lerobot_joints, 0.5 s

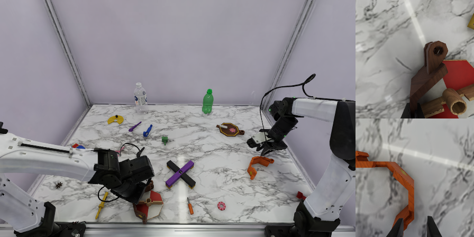R joints -2 102 72 -64 -15 -107, 302 -370 79, -5 26 -96, 97 25 2, 22. L joints -70 87 49 -41 -10 -46, 126 147 47, 24 -10 -97, -39 -92 0, 7. Camera -174 1 659, 77 -1 -64, 0 -100 1
{"right_j1.pos": -2.4, "right_j2.pos": 101.8, "right_j3.pos": 72.0, "right_j4.pos": -64.2, "right_j5.pos": -14.9, "right_j6.pos": -107.5, "right_grip.pos": 24, "left_j1.pos": -69.8, "left_j2.pos": 87.0, "left_j3.pos": 48.6, "left_j4.pos": -41.1, "left_j5.pos": -10.0, "left_j6.pos": -45.9, "left_grip.pos": 7}

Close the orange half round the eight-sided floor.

{"right_j1.pos": -2.1, "right_j2.pos": 102.1, "right_j3.pos": 70.9, "right_j4.pos": -63.3, "right_j5.pos": -14.8, "right_j6.pos": -107.1, "right_grip.pos": 24, "left_j1.pos": -69.8, "left_j2.pos": 87.0, "left_j3.pos": 48.6, "left_j4.pos": -41.1, "left_j5.pos": -10.0, "left_j6.pos": -45.9, "left_grip.pos": 0}
